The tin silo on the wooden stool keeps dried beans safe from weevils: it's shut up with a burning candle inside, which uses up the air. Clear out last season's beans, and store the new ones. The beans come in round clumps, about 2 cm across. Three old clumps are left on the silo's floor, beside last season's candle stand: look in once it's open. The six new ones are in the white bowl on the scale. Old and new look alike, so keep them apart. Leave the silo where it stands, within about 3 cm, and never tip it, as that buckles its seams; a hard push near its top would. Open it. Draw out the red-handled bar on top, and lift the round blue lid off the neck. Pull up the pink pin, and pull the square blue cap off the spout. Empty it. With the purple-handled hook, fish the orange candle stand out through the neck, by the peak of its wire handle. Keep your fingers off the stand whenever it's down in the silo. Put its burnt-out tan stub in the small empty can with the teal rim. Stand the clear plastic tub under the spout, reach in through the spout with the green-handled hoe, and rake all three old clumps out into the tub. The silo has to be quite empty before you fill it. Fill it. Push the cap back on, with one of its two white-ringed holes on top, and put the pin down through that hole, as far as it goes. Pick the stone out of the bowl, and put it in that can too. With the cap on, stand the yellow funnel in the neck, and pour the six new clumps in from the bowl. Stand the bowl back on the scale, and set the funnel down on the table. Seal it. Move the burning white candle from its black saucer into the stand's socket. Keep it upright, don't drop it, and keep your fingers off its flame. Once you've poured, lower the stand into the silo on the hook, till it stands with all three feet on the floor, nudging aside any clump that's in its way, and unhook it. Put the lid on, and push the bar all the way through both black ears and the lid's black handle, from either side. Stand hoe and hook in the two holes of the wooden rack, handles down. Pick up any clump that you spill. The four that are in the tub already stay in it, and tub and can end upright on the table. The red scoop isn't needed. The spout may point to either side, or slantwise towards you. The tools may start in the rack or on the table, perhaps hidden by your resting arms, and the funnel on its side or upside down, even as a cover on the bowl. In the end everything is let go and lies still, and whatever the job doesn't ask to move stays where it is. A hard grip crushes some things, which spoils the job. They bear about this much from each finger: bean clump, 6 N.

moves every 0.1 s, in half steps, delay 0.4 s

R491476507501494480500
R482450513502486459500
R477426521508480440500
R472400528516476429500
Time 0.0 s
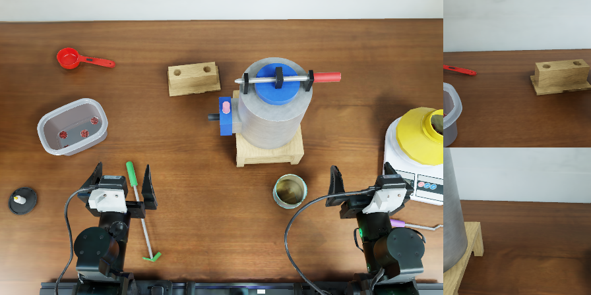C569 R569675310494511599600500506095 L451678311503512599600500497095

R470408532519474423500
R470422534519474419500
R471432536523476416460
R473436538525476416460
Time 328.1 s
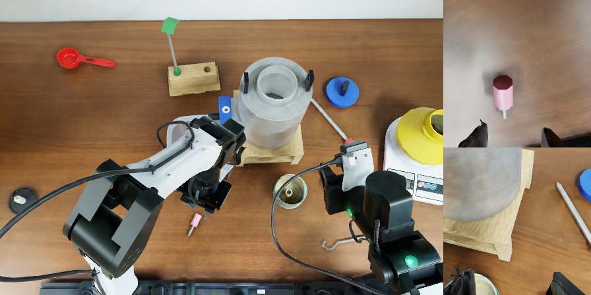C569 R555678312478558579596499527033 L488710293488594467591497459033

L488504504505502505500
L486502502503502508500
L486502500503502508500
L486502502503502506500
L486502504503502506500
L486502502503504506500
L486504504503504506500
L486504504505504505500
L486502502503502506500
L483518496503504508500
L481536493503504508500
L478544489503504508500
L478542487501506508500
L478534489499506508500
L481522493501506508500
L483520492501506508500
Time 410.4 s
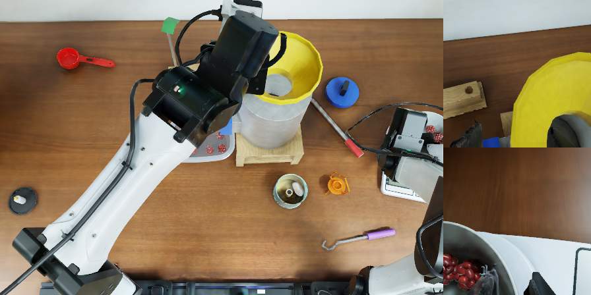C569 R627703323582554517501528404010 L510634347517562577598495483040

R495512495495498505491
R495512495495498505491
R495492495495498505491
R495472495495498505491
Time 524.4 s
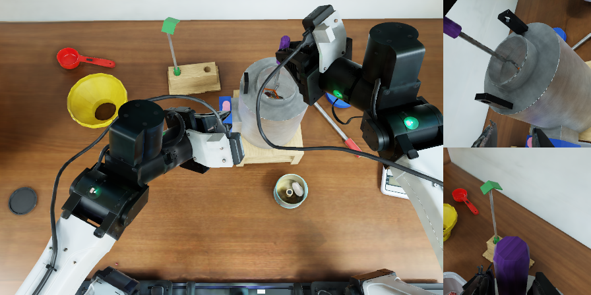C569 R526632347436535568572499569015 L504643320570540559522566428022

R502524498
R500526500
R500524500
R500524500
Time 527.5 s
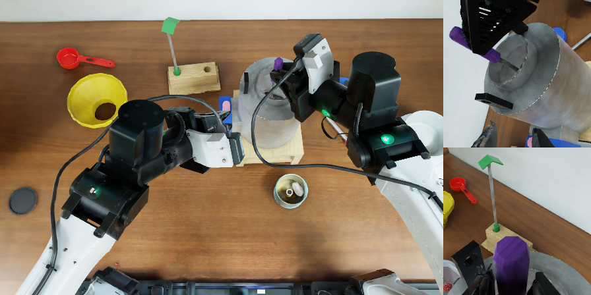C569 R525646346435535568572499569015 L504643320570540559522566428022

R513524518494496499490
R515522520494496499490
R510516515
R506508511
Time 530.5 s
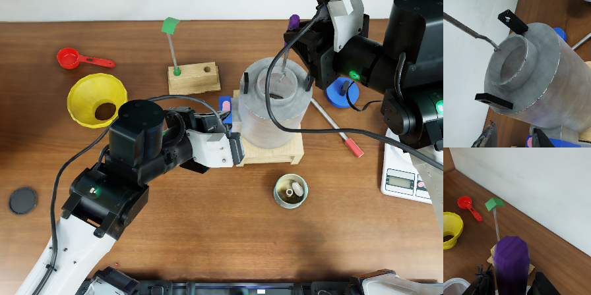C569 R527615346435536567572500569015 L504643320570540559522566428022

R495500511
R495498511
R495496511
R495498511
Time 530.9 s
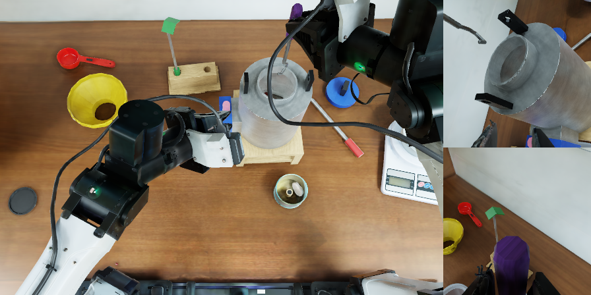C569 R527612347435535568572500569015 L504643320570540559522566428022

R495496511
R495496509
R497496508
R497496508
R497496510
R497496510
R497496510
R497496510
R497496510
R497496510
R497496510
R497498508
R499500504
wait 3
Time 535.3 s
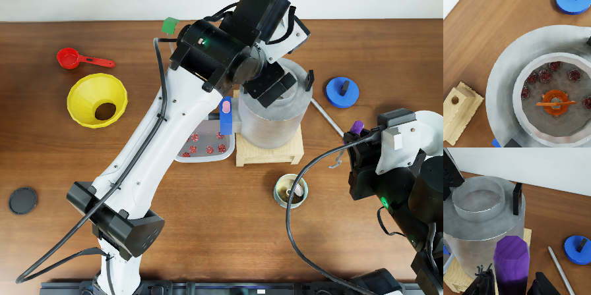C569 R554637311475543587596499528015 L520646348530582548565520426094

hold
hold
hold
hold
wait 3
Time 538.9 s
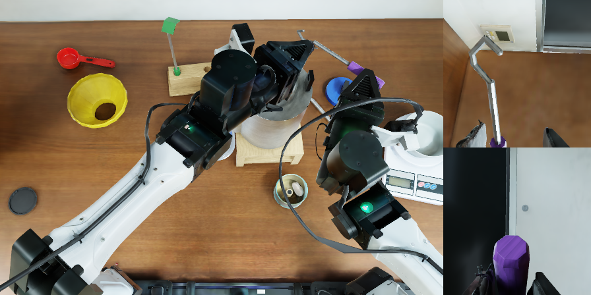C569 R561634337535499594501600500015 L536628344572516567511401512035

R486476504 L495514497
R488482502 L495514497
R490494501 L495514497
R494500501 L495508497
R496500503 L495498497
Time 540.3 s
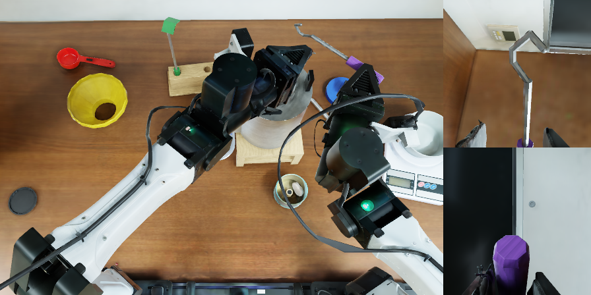C569 R559631337533499594500600501015 L536631344572519567513402514035

L509490507498500502500
L522488515495500505500
L522482515
L527478518500500502500
L523482521
L525484523
L519486518
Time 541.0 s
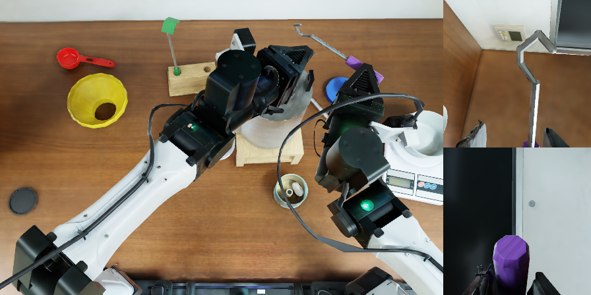C569 R559631337533499594501600501015 L538631345571522566515403517035

L516488514
L516486514
L518486516
L521490517
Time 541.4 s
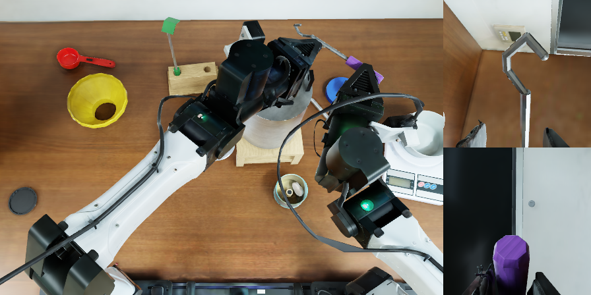C569 R559631337533499594501600501015 L541631347571524566516403517035

L521490517
L516488514
L512484510
L507480507
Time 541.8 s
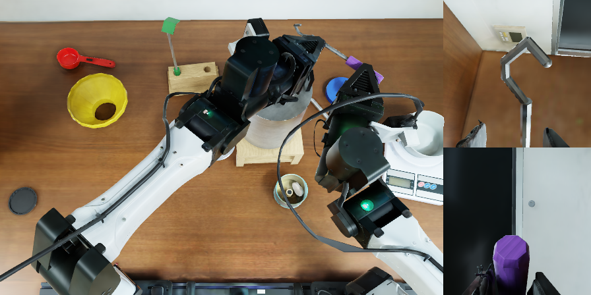C569 R559631337533499594501600501015 L542632348571524566516403517035

L507480507
L507484505
L507484505
L507484505
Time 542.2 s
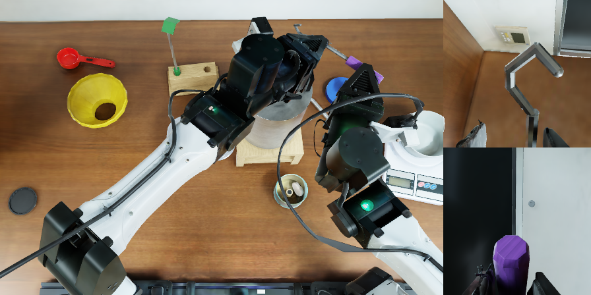C569 R559631337533499594501600501015 L544633350571524566517403518035

L507484505
L507484505
L505486505
L503494504
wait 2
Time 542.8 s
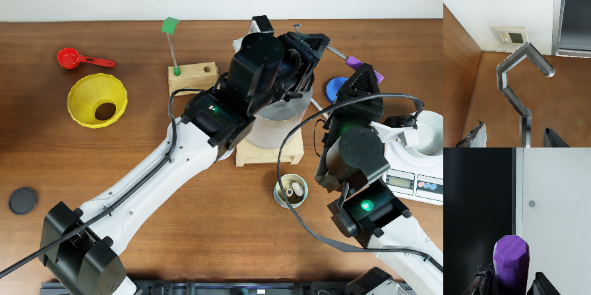C569 R559631337533499594501600501015 L544631350571523566516403517035

hold
L502502502498500502465
L500502502498500502465
L500498500500500500489
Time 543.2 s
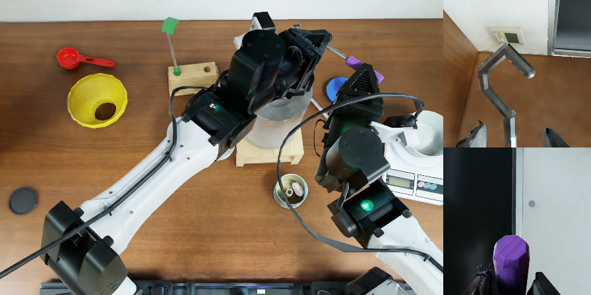C569 R559631337533499594501600501015 L544630350571522567515403516035

L500498500500500500495
L500500500500500500495
L500498500500500500495
hold
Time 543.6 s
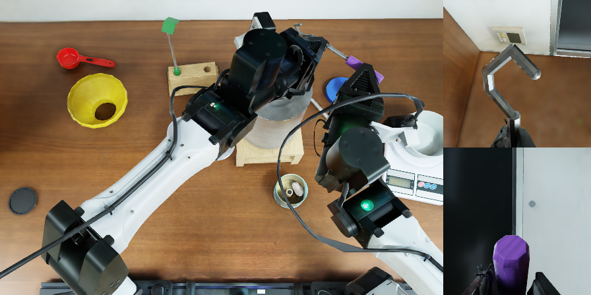C569 R559631337533499594501600501015 L545631350571523566516403517006

hold
hold
hold
R500502500500500498528
R500502500500500498528
R500502500500500498520
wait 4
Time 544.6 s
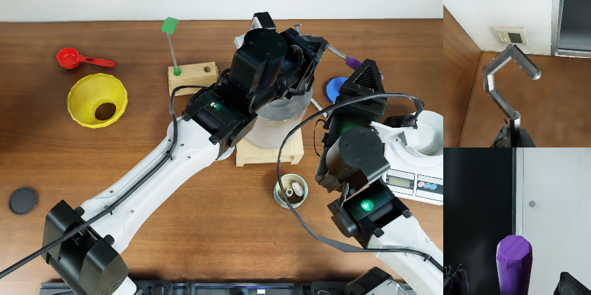C569 R559631337533499594501600501041 L545631350571524566517403517006

hold
R493504481
R487506465
R490506455
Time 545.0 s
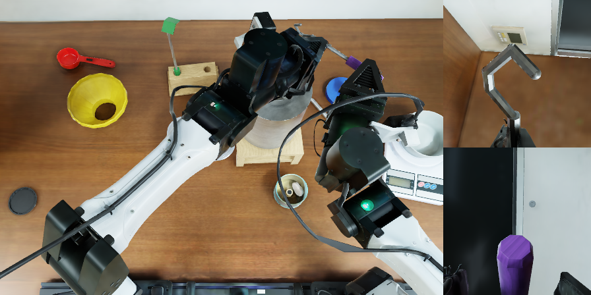C569 R559631337533498594501600501041 L545631350571524566517403517006

R505510461
R507516467496508499500
R506522471495506497500
R506522473495506497500
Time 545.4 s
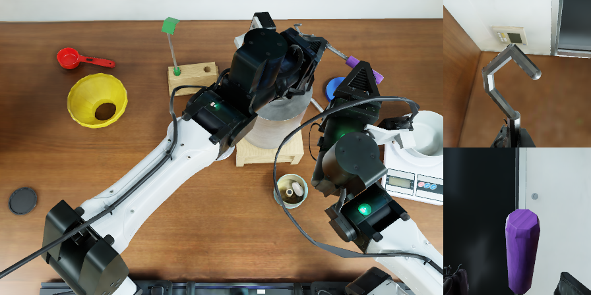C569 R556629334530497595500600503041 L545631350571524566517403517006

R509520475495506497500
R507518477495506497500
R507518477495504497500
R507520477495504497500
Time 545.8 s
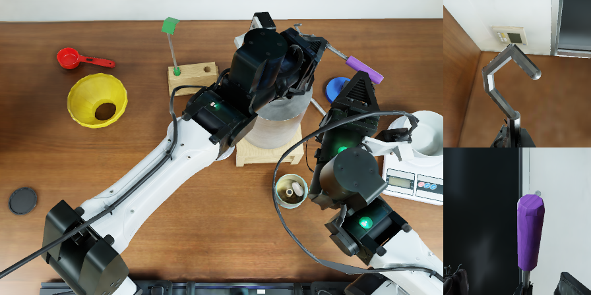C569 R555629330531497595500600504041 L545631350571524566517403517006

R507520481495504497500
R509520489495504497500
R509520493494504497500
R509520495494504497500
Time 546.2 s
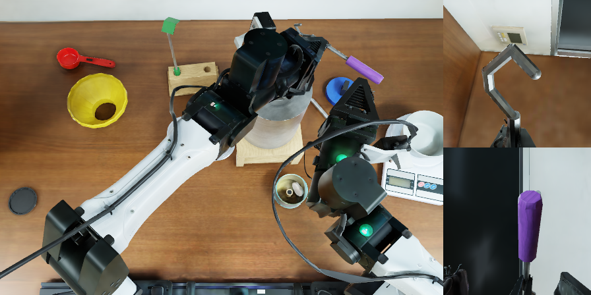C569 R554629327531496595500600504041 L545631350571524566517403517006

R509518493
R509514493
R507514493
R507514495
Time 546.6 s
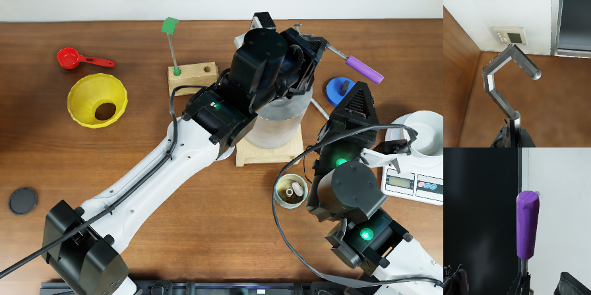C569 R554630326532497595501600502041 L545631350571524566517403517006

R507514495
R507514495
R507514495
R507514495
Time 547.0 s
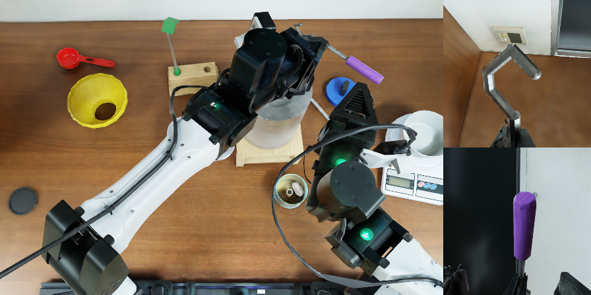C569 R554630326532498595501600502041 L545631350571524566517403517006

R507512495
R506510497
R504506497
R502506500
R502504500
R502504500
R502504500
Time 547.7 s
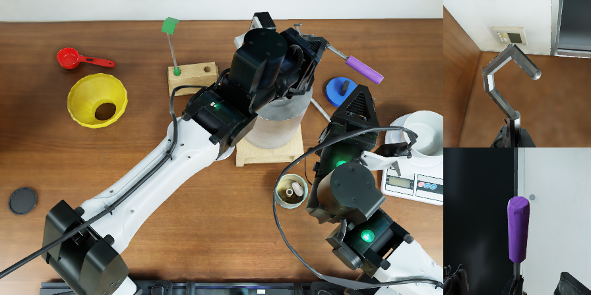C569 R555631325533498594501600502041 L545631350571524566517403517006

R502504500
R502504500
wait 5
L482470501510504517495
L462442503521510533495
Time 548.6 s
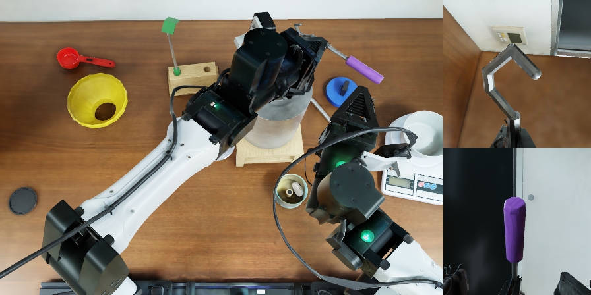C569 R555631325533498594501600501041 L545631350571524566517403517006

L436420517537508547495
L416418532548506556495
R495490521493486481500 L398448549553498561495
R489480540487472463500 L393470557556492565495
R476468556481456450500 L388506566556488567495
R457448565483442448500 L381520571556484567495
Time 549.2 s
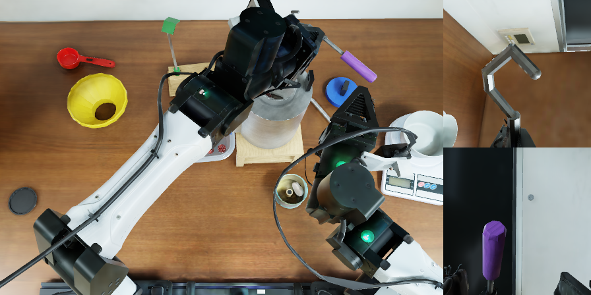C569 R555632325533498594501600501041 L538620351567531567536407506006

R441440567486432445500 L379548572554482565495
R429450571486426443500 L380578569548480566495
R421464572486420441500 L394606565539484565495
R417466572488418443500 L404622562533486564495
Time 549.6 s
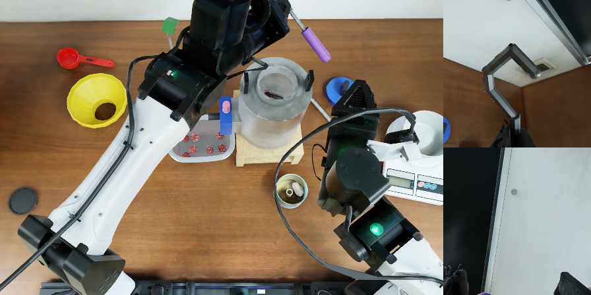C569 R557634331525505597519598490041 L525616360558528577558420486006

R414472579494414446500 L417632554529492561495
R415476583501412449500 L427642553522494557495
R416492591505408451500 L439666553514498557495
R417504597508406454500 L451686551508502555495
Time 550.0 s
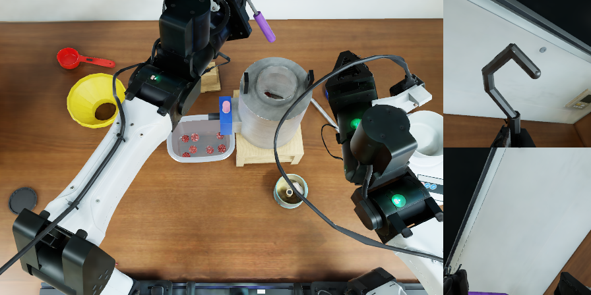C569 R551631344495519598551585486041 L507626374542515589580448471006

R419522600515408462500 L462694544501506552495
R425536599520410467500 L469690537499510551495
R432552592523416475500 L475670526498512543495
R440558587526422480500 L480654517495512539495
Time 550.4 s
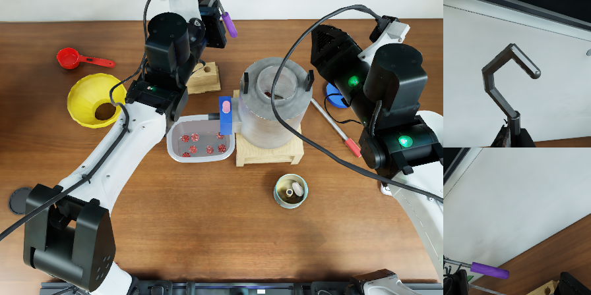C569 R542634360464530588571570505041 L497641383535507593591474468006

R446570576526428486500 L485612506494510527495
R451576569527434492500 L490576497492506517495
R453586557524440497500 L489550491493504511495
R457594551522444499500 L487544492493502507495
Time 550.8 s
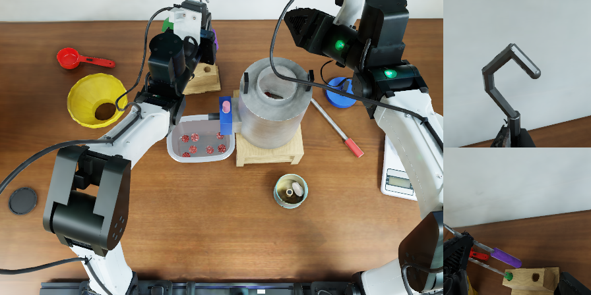C569 R534646376441536572573561530041 L494661389536510593593492464006

R457598536519448503500 L487546492491502505495
R457602526517450506500 L487546492491502505495
R461588510511456509500 L487546492490502503495
R463572497507460509500 L487546492490502503495
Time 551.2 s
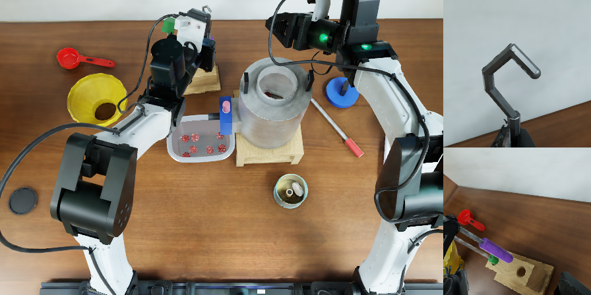C569 R526668389422537551562556555041 L494667390538511592593499462006

R473532494509470509500 L487546492490502503495
R482500499513480508500 L485546492488502504495
R486482502513486506500 L485548492488502504495
R489480506513488506500 L487540494490500503495
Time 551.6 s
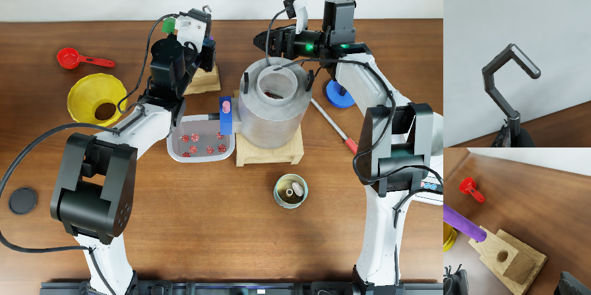C569 R521688391413536535550558564041 L494666390538511592592500462006

R491482505511490507500 L489536495492500503495
R493488505509492505500 L491536495492500503495
R493492505507492505500 L489536495492500503495
R493492505507492505500 L489536495492500503495
